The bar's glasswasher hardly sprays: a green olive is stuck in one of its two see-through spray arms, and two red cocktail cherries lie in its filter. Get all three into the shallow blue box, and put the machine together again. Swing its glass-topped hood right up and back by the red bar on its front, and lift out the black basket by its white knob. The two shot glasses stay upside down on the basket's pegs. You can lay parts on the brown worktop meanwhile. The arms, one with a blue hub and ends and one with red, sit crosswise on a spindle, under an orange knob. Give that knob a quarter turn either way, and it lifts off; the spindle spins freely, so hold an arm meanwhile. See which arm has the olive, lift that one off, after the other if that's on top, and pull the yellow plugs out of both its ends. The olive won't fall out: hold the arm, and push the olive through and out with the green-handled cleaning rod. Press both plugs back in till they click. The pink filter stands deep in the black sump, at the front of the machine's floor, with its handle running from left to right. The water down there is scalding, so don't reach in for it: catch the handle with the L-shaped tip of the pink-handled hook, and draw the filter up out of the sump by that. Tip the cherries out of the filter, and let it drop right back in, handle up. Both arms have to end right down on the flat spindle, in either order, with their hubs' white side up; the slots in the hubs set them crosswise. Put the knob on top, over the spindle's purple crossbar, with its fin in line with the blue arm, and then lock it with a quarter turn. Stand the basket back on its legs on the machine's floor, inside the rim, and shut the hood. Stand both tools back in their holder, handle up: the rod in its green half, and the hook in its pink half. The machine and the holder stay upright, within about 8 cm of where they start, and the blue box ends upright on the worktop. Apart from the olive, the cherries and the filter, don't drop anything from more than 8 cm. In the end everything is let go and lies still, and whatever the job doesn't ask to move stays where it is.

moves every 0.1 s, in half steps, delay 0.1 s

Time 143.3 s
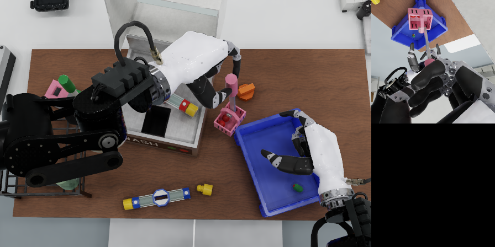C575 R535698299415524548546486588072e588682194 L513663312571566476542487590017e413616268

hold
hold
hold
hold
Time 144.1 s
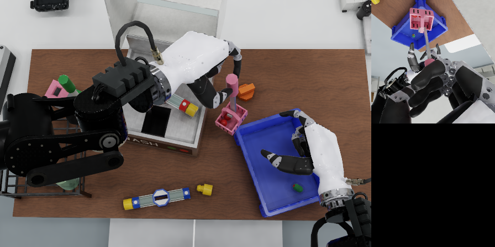C575 R535698299415524548546486588073e588682194 L513663312571567476542487590017e414616268

hold
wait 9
R473500510493496495500
R450502521489492489500
R459492518495494494500
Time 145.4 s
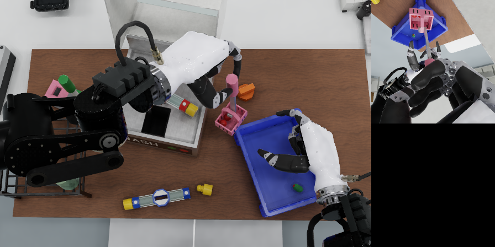C575 R532698300416528545544488589073e587684197 L513663312571567476542487590017e414616268

R467500517498496498500e453524518
R463510515496498496500e445526515
R463506517
R477502510
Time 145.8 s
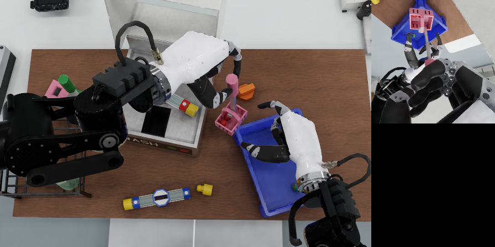C575 R524699303415532543542489590073e579688204 L513663312571567476542487590017e414616268

R485504507
R483508508
R482508506e472508502
R484506505e474508500
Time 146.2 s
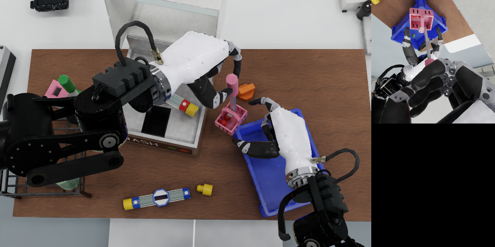C575 R521700305415532543541489590073e575690206 L513663312571567476542487590017e414616268

R486506505
R490504503
R490504505
R489506507
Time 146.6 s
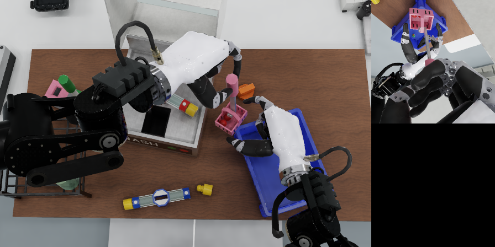C575 R518701306415532542541489590073e572691207 L513663312571567476542487590017e414616268

R490504503
R496500500500498500460
R500500500500498500460
R502500500500500500460
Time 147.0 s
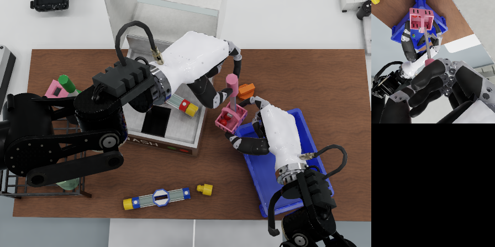C575 R517701307415532542541490591054e571691207 L513663312571567476542487590017e414616268

R502502500500500498460
R502502500500500498460
hold
hold
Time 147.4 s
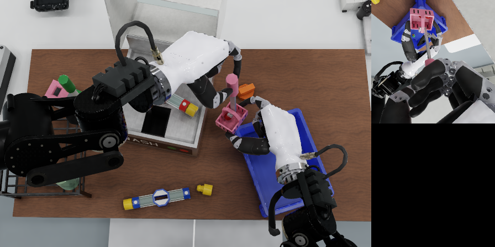C575 R517701307415532542541489591054e571691208 L513663312571567476542487590017e414616268

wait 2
R500496500500498502490
R498490500502496504490
R498486502505492506490
R498486500505490508490
R497492492505492506490 Le504484500
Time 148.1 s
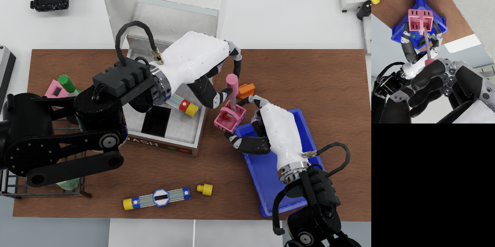C575 R516699307412529539537489592054e573690207 L513663312571567476542487590017e414616268

R494500482502492504490 Le506480499
R498500478500490504490 L502494502
R504500478500490502490
R516498478500492498490 L469502495
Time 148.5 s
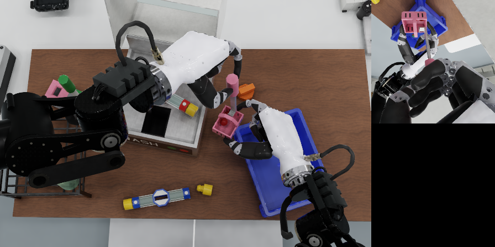C575 R515698303409526533531489594054e577689205 L513662312571567476542487590017e413613268

R520498476500490496490 L441504489500498502490
R520498480500492496490 L431504492
R525502490499488492490 L431504494500496502490
R526502498499482488490 L425506495
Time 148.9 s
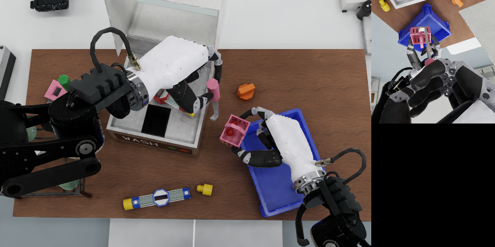C575 R519698299408528526523489597054e582687203 L504663309570567477542487590017e406612264

R531502505499482486490 L423508497500496502490
R529502506499482486490 L422508499500494502490
R528502504499484486490 L422508499502494502490
R528502504499484486490e524484522 L420508501502494502490
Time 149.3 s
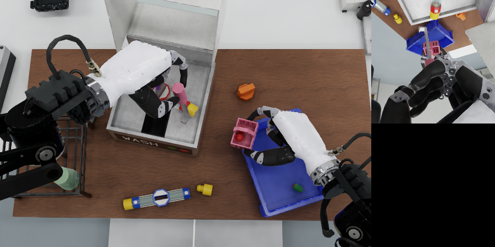C575 R524699298408537512508489599054e590683208 L490664308570568479540487591017e397611256

R518500504501488490490e513492513 L444506501
R519500506501490492490 L444506501
R524502504499484488490 L434508498500498502490
R531502505499482486490 L420510501500494504490
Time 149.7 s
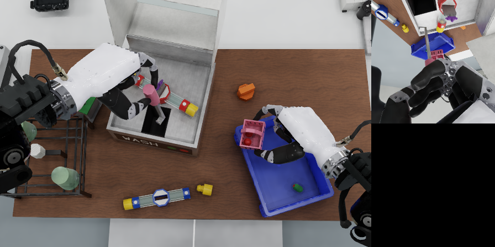C575 R528700298411545502497489599054e594680211 L478664308570569480539486591017e390610248

R521500506499490490490 L444508501500494502490
R521502506499490490490 L444508503500494502490
R527504506499484488490 L432508502
R533506509499482486490 L418508505500494504490
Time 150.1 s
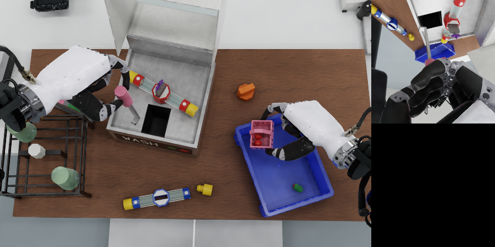C575 R532701299415552492485491599054e599676216 L466666308569570482538486592017e385610240

R523504508499490492490 L442506503500494504490
R523504510499490492490 L444506503
R527506510499484488490 L434508504500496502490
R535506515499482486490 L420510507500492502490
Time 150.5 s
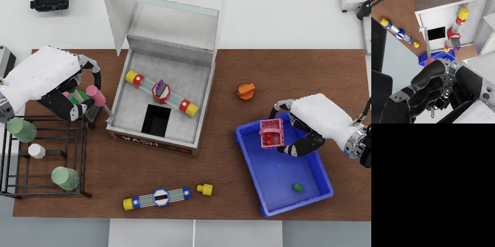C575 R538702300421559483475493596054e603671221 L454666309569571484536486592017e383609234

R523504510499488490490e522464526 L446508503
R523504510499490490490e520462524 L444508505500496502490
R529506511499484488490 L434508506500496504490
R535508515499482486490 L421508511500494504490
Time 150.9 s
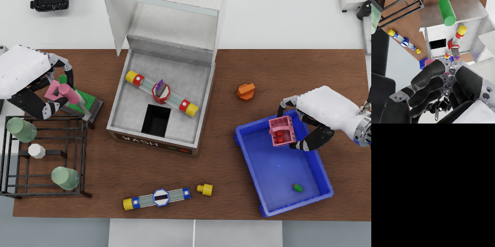C575 R543704302428565474464497593054e607664226 L442667310568572486534486593017e381609229

R523504510499490492490 L446506507
R519506510499490492490 L451512516498496502490
R523514510499484488490 L444516527498496502490
R523510512499486490490e505468530 L448518529
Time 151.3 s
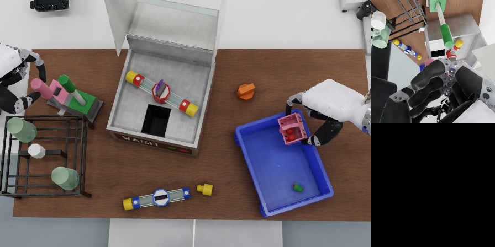C575 R548706304437570467454501589054e608659231 L430668314568573488532486594017e381609229

R515506509499490494490e504474522 L463524537500498502490
R513506509499492494490 L472532549e510532543
R507506507500496496490 L482530542e509532539
R500502504 L489548529494498503490
